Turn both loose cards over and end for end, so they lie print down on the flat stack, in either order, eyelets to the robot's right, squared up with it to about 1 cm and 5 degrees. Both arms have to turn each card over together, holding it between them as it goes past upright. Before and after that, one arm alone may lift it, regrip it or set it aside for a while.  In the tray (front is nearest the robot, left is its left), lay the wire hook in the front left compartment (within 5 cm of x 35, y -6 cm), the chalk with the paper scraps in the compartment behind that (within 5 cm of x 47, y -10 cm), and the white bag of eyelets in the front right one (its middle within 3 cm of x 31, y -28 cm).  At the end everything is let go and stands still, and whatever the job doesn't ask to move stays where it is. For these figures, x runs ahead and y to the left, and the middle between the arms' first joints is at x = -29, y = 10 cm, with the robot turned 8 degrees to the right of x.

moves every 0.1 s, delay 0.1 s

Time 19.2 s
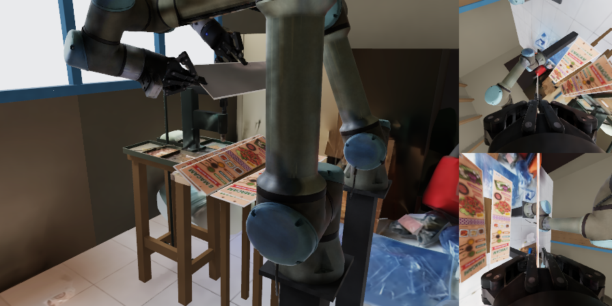C517 R512516537564564457553423464029 L484523479578527556447577536002

R484482518500500500511
R481476528
R498479549
R519487562
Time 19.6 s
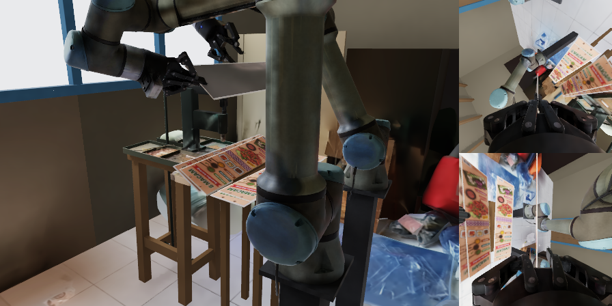C517 R507508546563564457553423464040 L484523479578527556447577536002

R538495570
R543497568
R545500568
R545500568
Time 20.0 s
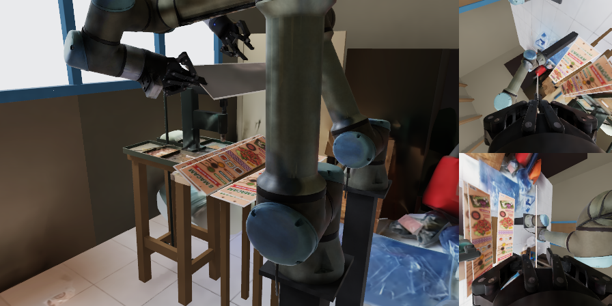C517 R522507571564564457553423464040 L484523479578527556447577536002

R545501567
R546501567
R547506565499504500500
R548509564499506500500
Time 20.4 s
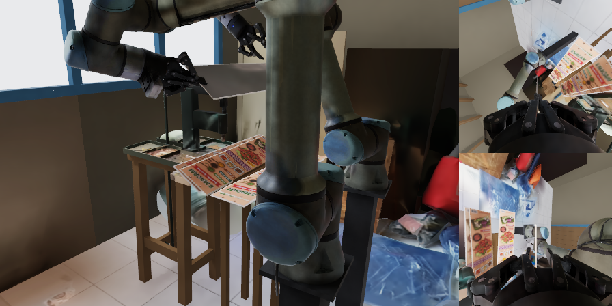C517 R539507596563564456553423464040 L484523479578527556447577536002

R551517559498511500500
R552522555497513500500
R553534547495520499500
R552539541494524499500
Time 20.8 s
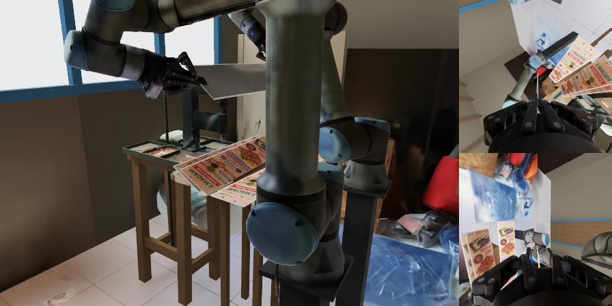C517 R558515616555562444546422458040 L484523479578527556447577536002

R549549530493529499500 L494499501499500499497
R546552523493531499500 L488498502
R541555512492533499500 L472495505498500497497
R537555506492533498500 L462493506498500497497
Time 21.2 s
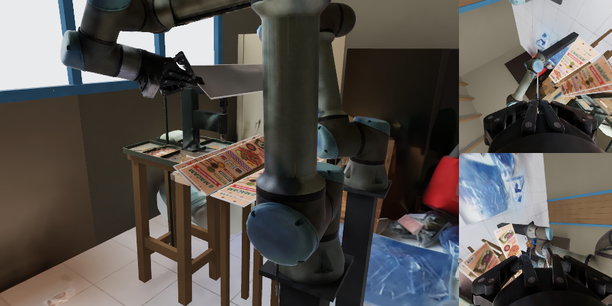C517 R575533625530555422527417451040 L480523479579527556449578535002

R533556499492533499500 L451491508497500495497
R531556496492533498500 L450491508496500496497
R529555495492533499500 L448491509496500495497
R529554494492533498500 L449491508496500495497
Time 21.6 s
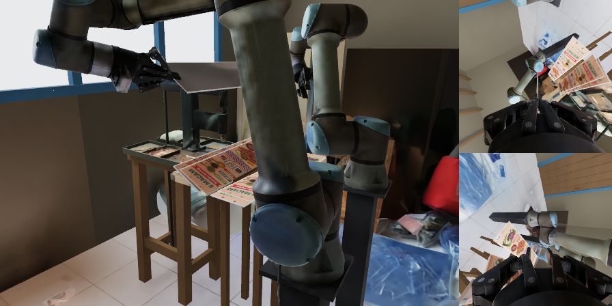C517 R587554624495546411505412454040 L462519482580525554453583532002

R529557494492533499500 L453491508497500495497
R528560494492534499500 L457492507497500496497
R525564492492532499500 L470495505498500497497
R521566491493529499500 L480497503
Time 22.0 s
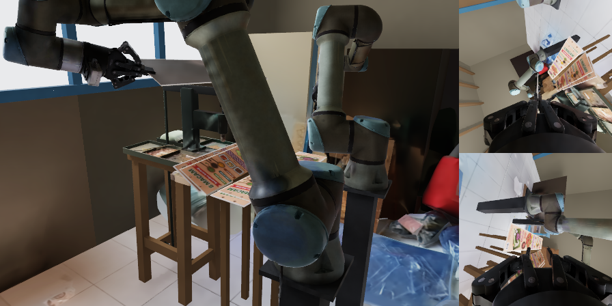C517 R597575621458538417486408464040 L446517485582522553458586528002

R511566487495521499500 L492498501
R503564486497514499500 L496499500
R495555485498506500500
R492547487499503500500
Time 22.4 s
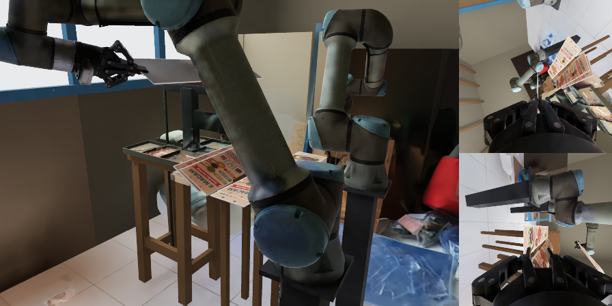C517 R599598616443535426479406472040 L444516485582522553459587528002

R493531491
R495521493
R498509497
R498504498
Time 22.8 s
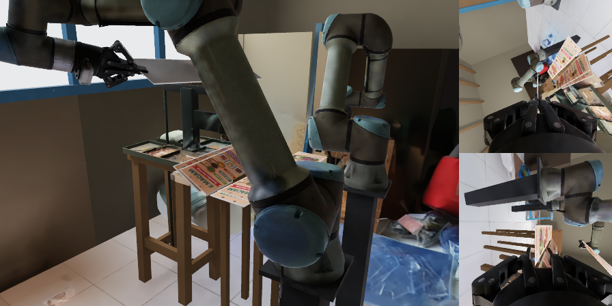C517 R597607613442535426479406473040 L444516485582522553459587528002

R499501500
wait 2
R499502499498500502500
R498502498496500503500
R496505494491500507500
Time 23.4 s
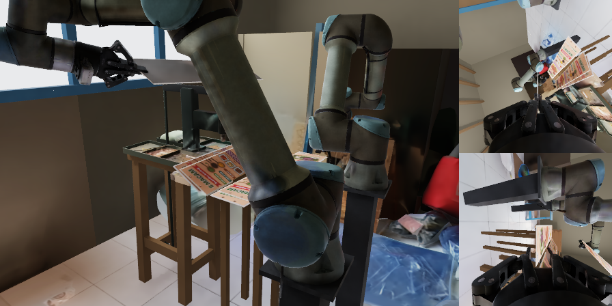C517 R597608613442532425481405475040 L444516485582522553459587528002

R494507491487500509500
R490510487484500513500
R488510485482500514500
R484508480487500511500
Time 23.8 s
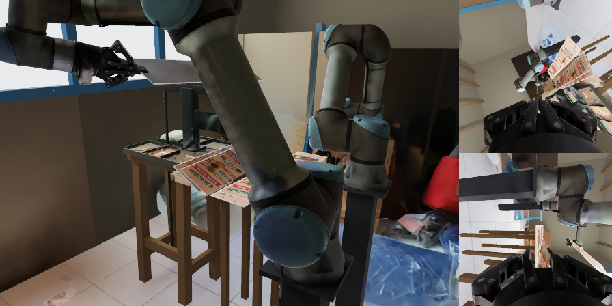C517 R594611609439509422495400493040 L444516485582522553459587528002

R482505477492500506500
R485501480498500502460
R489500487499500500460
R495500494500500500462
